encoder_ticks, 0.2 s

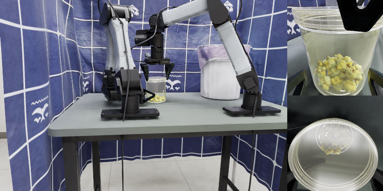R joints 57 116 102 -75 4 48, 222 95 120, 7 -2 -100, 17 -98 4, 97. L joints 21 112 20 8 87 82, 229 136 43, 36 -93 -5, -93 -36 2, 82. Camera -663 261 204, 98 -11 -19, -12 -99 1
2702,3373,3212,1196,2098,2589,97,2282,3320,2280,2138,3042,2983,82

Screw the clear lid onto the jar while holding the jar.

2702,3372,3210,1198,2098,2566,98,2281,3318,2280,2138,3035,2985,80
